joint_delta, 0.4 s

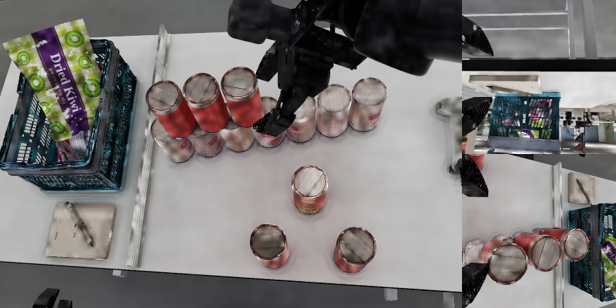R joints 64 -139 -38 -93 -67 7 37, 485 -144 257, 2 53 -85, 100 -4 0, 84. L joints 43 35 -29 -94 126 -24 -44, 183 289 32, 95 -4 -31, 31 -2 95, 54. Camera 145 -206 866, 38 16 -91, 3 -99 -16

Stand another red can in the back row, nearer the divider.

R539461479590490480534501 L500500500500500500500501
